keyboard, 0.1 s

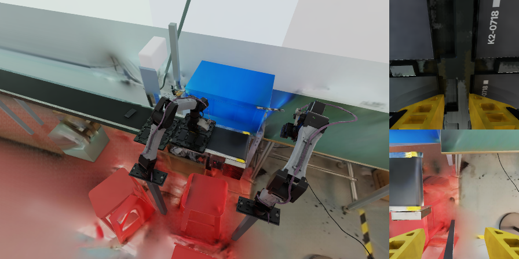R 450 716 531, 13 89 43, 95 1 -31, 57. L -3 988 793, -2 100 0, -36 -1 -93, 24. Camera 1023, 0 78 62, 100 0 0

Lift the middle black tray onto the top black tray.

L> a6 r6 s1 x24
